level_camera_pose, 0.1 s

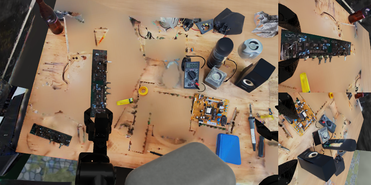R 474 1040 198, -41 59 70, 86 0 51, 92. L -175 1170 233, -13 62 77, 98 20 1, 60. Camera 1220, 0 97 25, 100 0 0
R619760299459559570586500551092 L456793308487562577598520501060

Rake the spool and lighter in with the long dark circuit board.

L454798308487561578599503514018
